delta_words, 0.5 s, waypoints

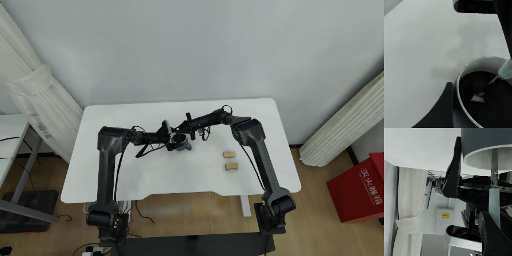R -83 928 556, -92 35 -14, 18 10 -98, 11. L -83 998 554, 83 49 28, 33 -2 -94, 84. Camera 1079, -1 85 52, 100 1 0

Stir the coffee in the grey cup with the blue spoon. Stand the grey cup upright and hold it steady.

R left 2 down 9 near 5 tipnear 7 cw 2 tipright 2 close 11 L right 0 tipaway 0 close 14
